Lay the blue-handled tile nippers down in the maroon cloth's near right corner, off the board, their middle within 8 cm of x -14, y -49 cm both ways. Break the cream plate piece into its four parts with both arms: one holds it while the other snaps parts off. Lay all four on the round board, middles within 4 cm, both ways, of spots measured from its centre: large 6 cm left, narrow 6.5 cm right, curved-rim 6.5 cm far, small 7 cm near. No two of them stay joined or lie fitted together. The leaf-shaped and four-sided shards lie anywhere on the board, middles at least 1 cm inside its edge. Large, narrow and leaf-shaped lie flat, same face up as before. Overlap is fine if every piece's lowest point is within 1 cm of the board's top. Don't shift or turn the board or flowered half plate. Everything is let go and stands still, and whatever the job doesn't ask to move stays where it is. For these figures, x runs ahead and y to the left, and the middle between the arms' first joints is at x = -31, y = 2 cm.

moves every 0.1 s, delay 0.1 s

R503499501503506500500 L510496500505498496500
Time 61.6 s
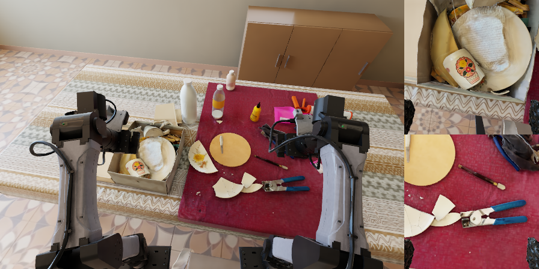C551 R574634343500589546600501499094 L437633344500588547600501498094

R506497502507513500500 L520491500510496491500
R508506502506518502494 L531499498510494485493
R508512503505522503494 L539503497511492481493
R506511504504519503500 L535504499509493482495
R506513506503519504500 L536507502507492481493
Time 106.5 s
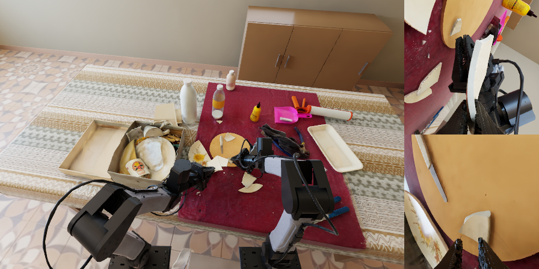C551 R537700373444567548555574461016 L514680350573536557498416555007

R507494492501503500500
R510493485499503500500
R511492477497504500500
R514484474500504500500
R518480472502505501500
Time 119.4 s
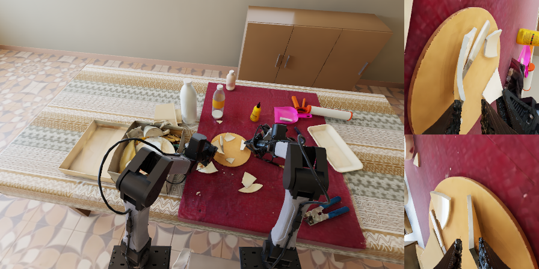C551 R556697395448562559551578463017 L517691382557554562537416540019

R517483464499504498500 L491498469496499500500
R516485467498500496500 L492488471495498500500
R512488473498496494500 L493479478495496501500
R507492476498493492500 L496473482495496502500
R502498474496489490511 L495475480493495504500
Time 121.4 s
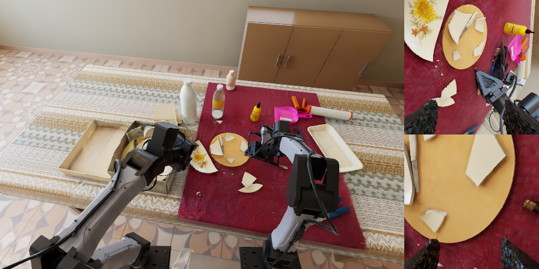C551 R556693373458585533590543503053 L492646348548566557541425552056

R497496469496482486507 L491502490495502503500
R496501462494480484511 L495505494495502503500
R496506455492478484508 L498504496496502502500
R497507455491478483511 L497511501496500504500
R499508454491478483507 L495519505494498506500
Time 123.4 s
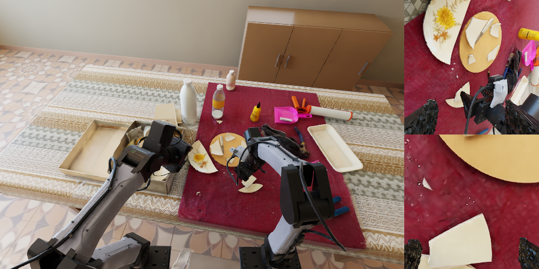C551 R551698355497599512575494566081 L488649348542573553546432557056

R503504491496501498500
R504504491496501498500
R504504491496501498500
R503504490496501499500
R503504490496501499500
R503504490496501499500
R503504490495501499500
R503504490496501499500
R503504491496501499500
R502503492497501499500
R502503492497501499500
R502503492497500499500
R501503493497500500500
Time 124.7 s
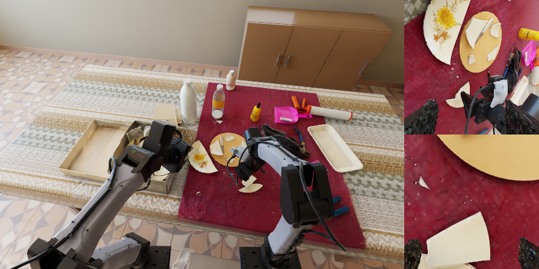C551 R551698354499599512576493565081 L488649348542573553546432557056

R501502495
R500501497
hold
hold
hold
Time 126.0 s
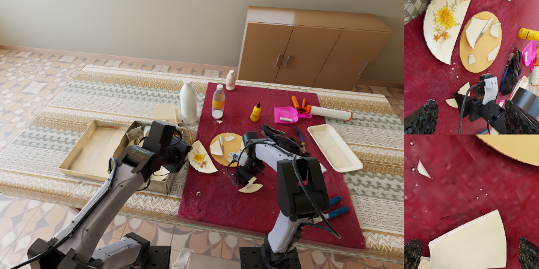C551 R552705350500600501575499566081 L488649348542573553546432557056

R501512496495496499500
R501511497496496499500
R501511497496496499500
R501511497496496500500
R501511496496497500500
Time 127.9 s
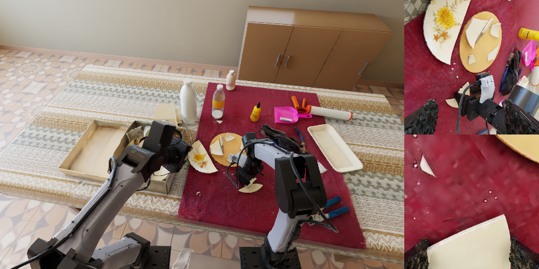C551 R552706350500600500572500569066 L488649348542573553546432557056

R499438515513505502490
R499448517508510501490
R500466515503515501490
R503481515500522501490
R507489516499527502490
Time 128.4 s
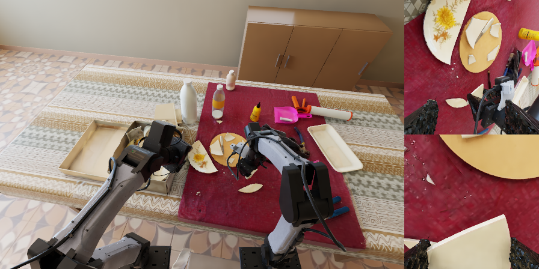C551 R551692356498600509578496563066 L488649348542573553546432557056

R507491519499531502490
R506489522501533502490
R504488523502533502490
R503488522502532502490
R503488522502532502490
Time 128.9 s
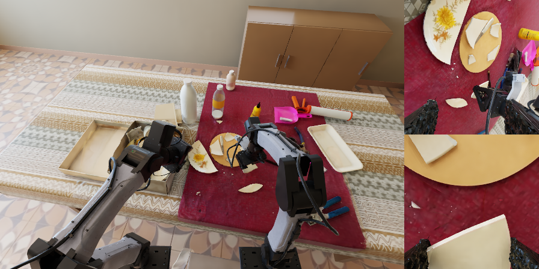C551 R552692362499600507594499535066 L488649348542573553546432557056

R504489523501532502490
R504489523501532502490
R504489522501532502490
R504489521501533502490
R503489521501533502490
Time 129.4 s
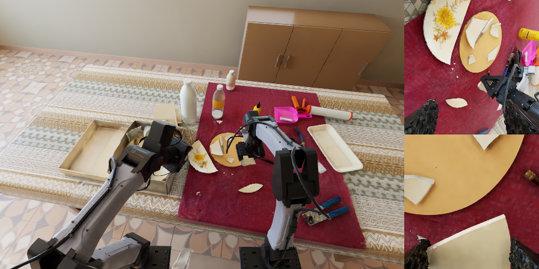C551 R552691369499600506600501502066 L488649348542573553546432557056

R503489521501532502490
R504490521501532502490
R504490520501532502490
R504490521501532502490
R504491521501532502490
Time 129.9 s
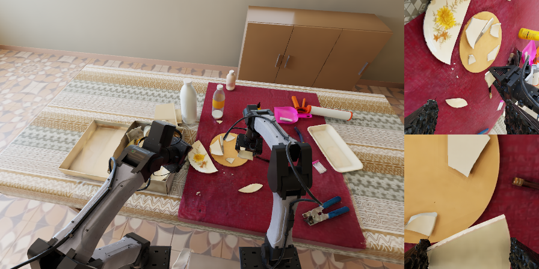C551 R552690376499600506595503470066 L488649348542573553546432557056

R504492521501532502490
R503496527505528503490
R503500534509524503490
R503512524507517502490
R503519517505511501490
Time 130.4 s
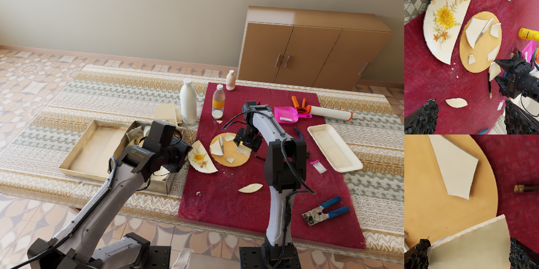C551 R552693382499600507584505445066 L488649348542573553546432557056

R503523510503507501490
R503518508503505500490
R503516507501504500490
R503513507501504500490
R503509507501504500490
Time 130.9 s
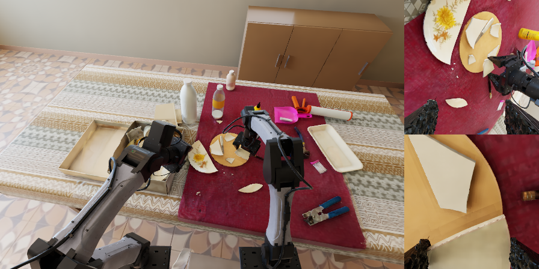C551 R552700382499600505582503443066 L488649348542573553546432557056

R503510506500504500490
R503510506500504500490
R503508506501504500490
R503504508502504500490
R503500509503504500490
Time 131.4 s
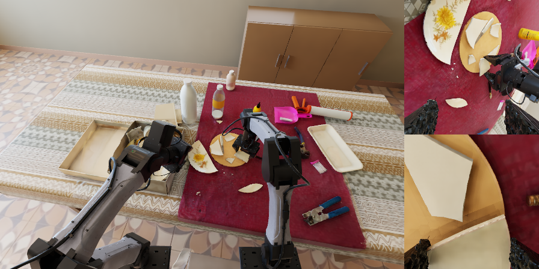C551 R552703381499600501582501443066 L488649348542573553546432557056

R501500506502503500490
R500500504501502500490
R499500502500501500490
R497500499499500500490
R496500497
R498500498
R499500498
R499500498
R499500498
R499500498
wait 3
R499499499499500500514
R499499499499500500512
R499499499499500500511
hold
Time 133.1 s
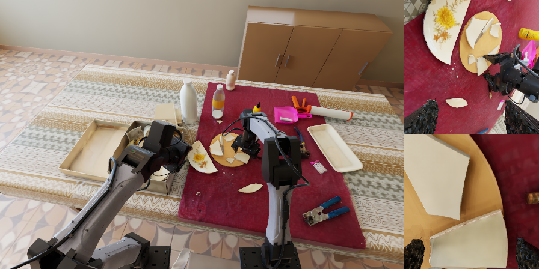C551 R552703380500600500582500443077 L488649348542573553546432557056

R499490503503500500500
R499481506505500500500
R500472504506500500500
R500462502506500500500
R500450503507501501500
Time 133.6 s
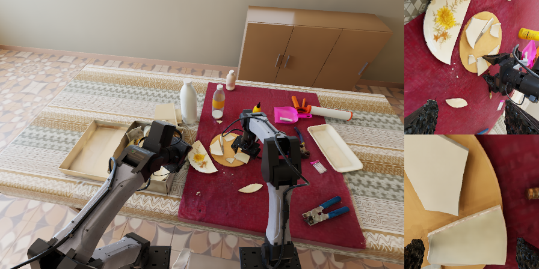C551 R552703378500600498583499444077 L488649348542573553546432557056

R500440505509501501500
R501445498509505501500
R503455487507508501500
R503470483509514502494
R504483484512517503494
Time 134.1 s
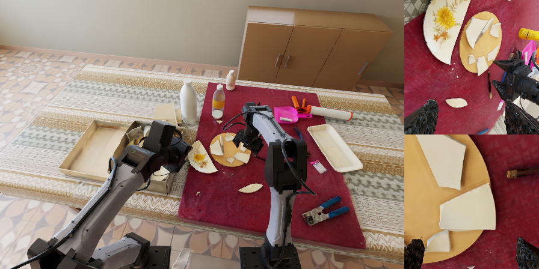C551 R552690376499600503579502439075 L488649348542573553546432557056

R504491482512521503492
R504493485514522504495
R504492483515524504492
R505492480515525504495
R505494479514526504492
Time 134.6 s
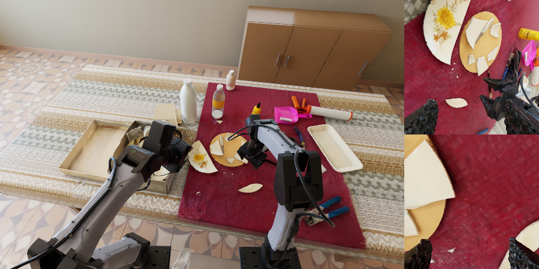C551 R553693359499600504562504421063 L488649348542573553546432557056

R505496481514526504495
R503495493513520504500
R503497497512517503500
R503498500512515503500
R503501495511514503500
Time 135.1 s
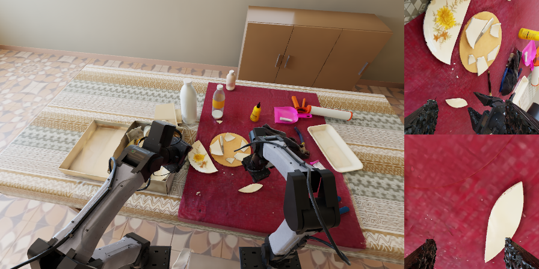C551 R555695347499600508541508409058 L488649348542573553546432557056

R503498498510512503500
R502496503510509502500
R501495506510507502500
R501496505509505501500
R502496505508505501500
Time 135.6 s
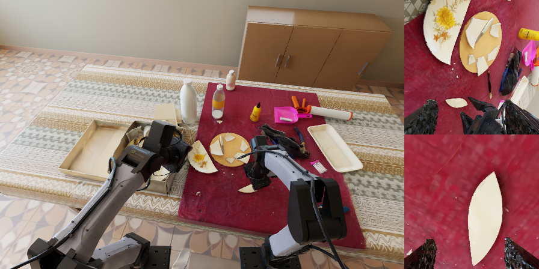C551 R555698341499600508532508406058 L488649348542573553546432557056

R501494508508503501500
R501493510508502501500
R501495510507502501500
R501498510506502501500
R501500509505501501500
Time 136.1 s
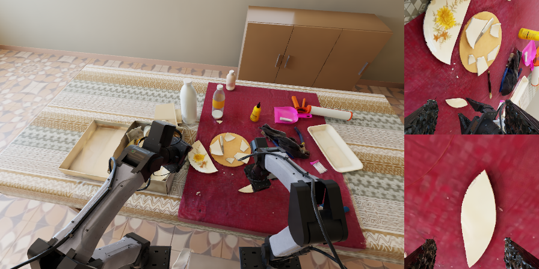C551 R555698341499600508530508405058 L488649348542573553546432557056

R501501508505501501500
R501501508504501500500
R501500508504501500500
R501500509505501501500
R501499509505501501500
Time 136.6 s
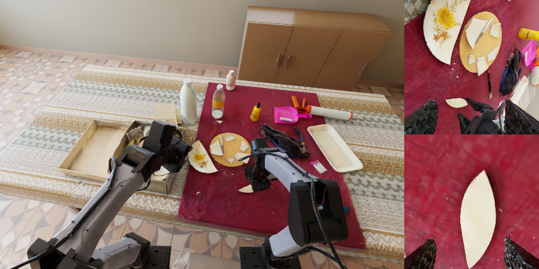C551 R555699340499600508530508405058 L488649348542573553546432557056

R501499509505501501500
R500499508504501500500
R500499506503500500500
R500499503
hold
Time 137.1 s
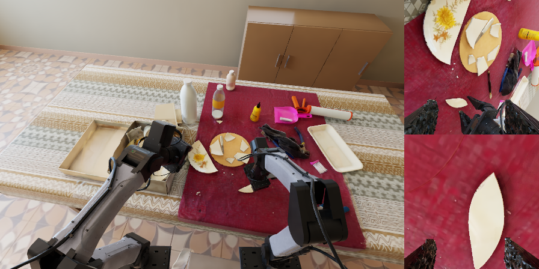C551 R555699343499599511529511405058 L488649348542573553546432557056

hold
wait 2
R501508496496499500500
R502516493493497499500
R502517493492497499500
R503520491491497499500
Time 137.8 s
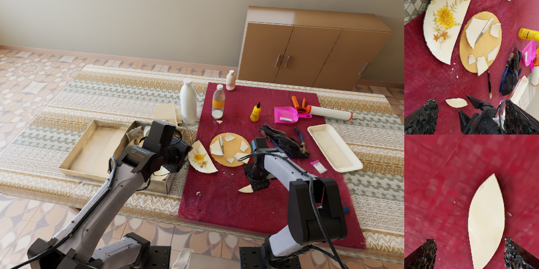C551 R555702342499600507530507405058 L488649348542573553546432557056

R503518491492498499500
R503516492492498499500
R503515492493498500500
R504513493493498500500
R504511494495498500500
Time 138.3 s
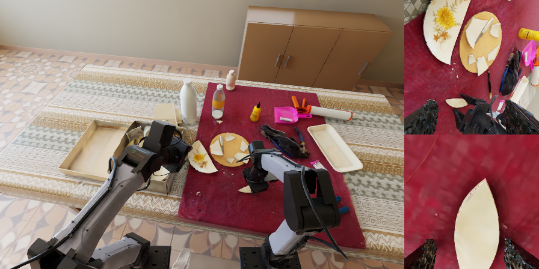C551 R555706340500600501530501405058 L488649348542573553546432557056

R503509494495498500500
R503509494495499500500
R503504497497500500500
R503500499499501500500
R503500499
R503500499
R503500499
R503500499
R503500499
R503500499
R503500499
R503500499
R503500499499501500460
R503500499499501500460
R502500499499501500461
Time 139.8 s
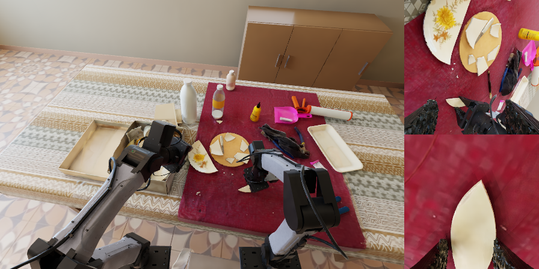C551 R556706340500600501530501405033 L488649348542573553546432557056

R502500498499501500467
R501500498499500500467
R500500498499500500467
R500484500503500500490
R500468502506500500490
R497453502507498500490
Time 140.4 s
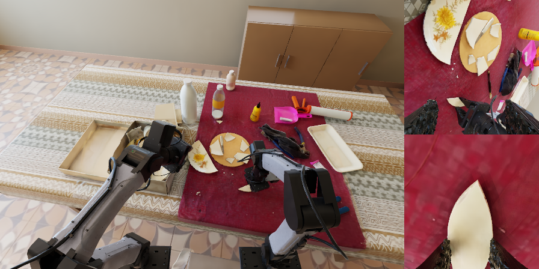C551 R556705340500600503529503404033 L488649348542573553546432557056

R494442501506497500490
R490456514502490500490
R487476523496485499490
R487492520494484498490
R485500523493482498490
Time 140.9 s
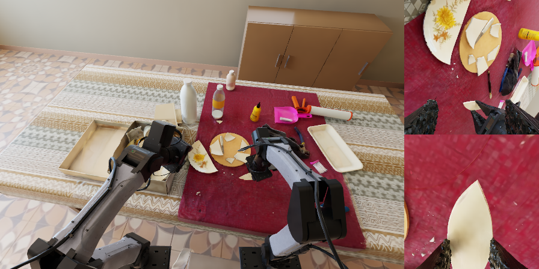C551 R554691349499600509536509407033 L488649348542573553546432557056

R485498525495480498490
R484494532498480498490
R482494535499479498490
R482494534498478498490
R485495526497481498490
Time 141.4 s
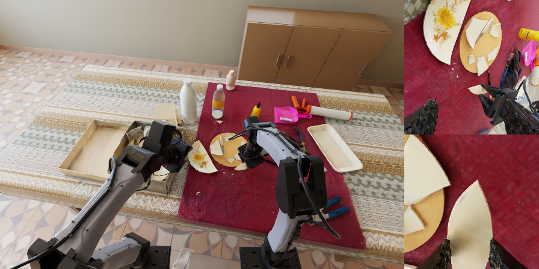C551 R549690363499600507554506416033 L488649348542573553546432557056

R485496526497481498490
R485496526496480498490
R483496532497479498490
R482497531497479498490
R483498525496480498490
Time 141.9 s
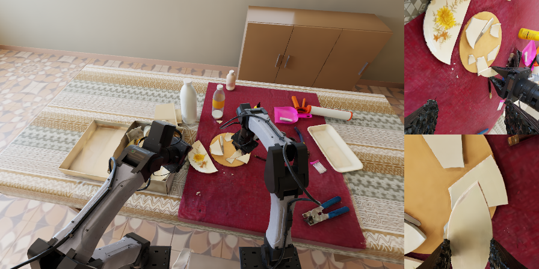C551 R544689379498600508570507429033 L488649348542573553546432557056

R484498521496481497490
R486499518496482497490
R487500516496483497490
R487505518497484498490
R487511520499486498490
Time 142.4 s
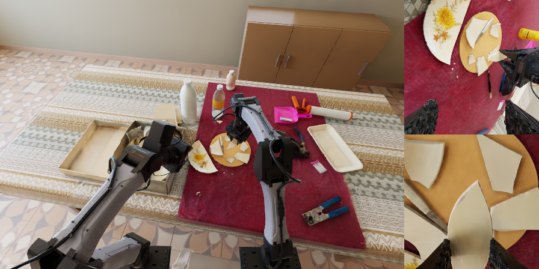C551 R540687391497600509581507442033 L488649348542573553546432557056

R489518516502489498490
R491522512505493499490
R493525506502495499490
R493522506501496499490
R493513509502496499490
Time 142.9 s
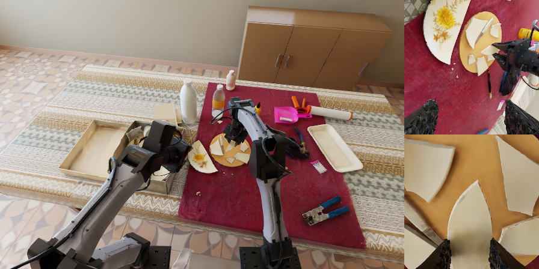C551 R539696393498600505585504447033 L488649348542573553546432557056

R493516505500496499490
R494519504499496499490
R494519503499497499490
R494518503499497499490
R494516502499497499490
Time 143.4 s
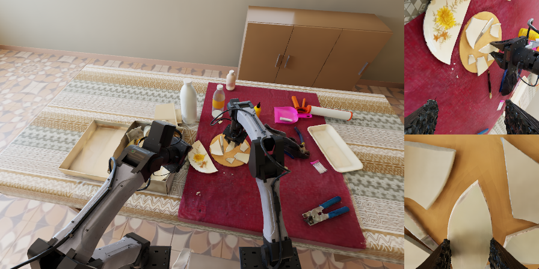C551 R539699393498600504585503447033 L488649348542573553546432557056

R494515502499497499490
R494513502500497499490
R497511503
R500510504500498499490
R502509503
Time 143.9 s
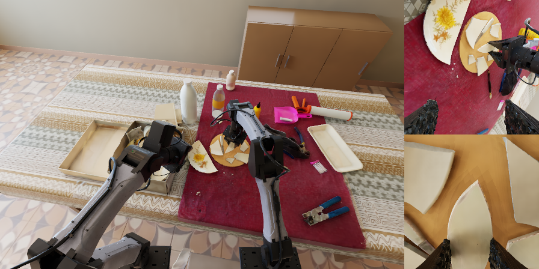C551 R539700393498600503585503447033 L488649348542573553546432557056

R501509503
R499509504
R499509504
R499509504
R499509504
R499509504
R499508504
R499504503
R499500503
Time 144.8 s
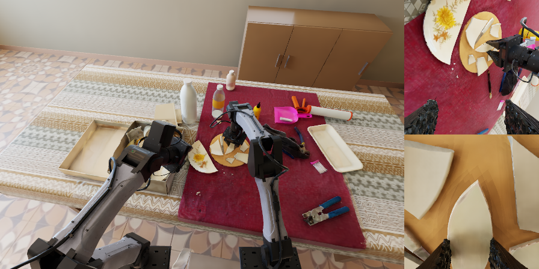C551 R539704393499600501586502449033 L488649348542573553546432557056

R499497503
R499497502
R500497502
R500497502
R500497501
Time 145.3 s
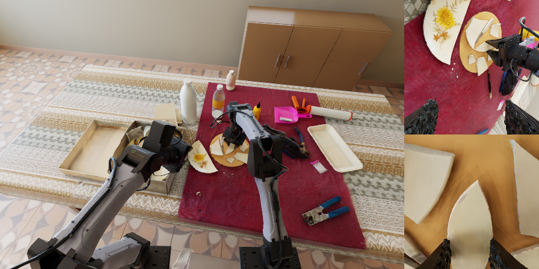C551 R539704393499600502586502449033 L488649348542573553546432557056

R499497501
R500498500
R500498500
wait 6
R500498500500501500514
R500498500500501500514
R500498500501501500513
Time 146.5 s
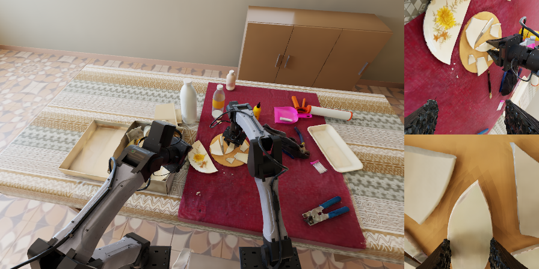C551 R539703394499600503586502449045 L488649348542573553546432557056

hold
R500489502503501501500
R500479502504501501500
R500470499504501501500
R500461495504500501500
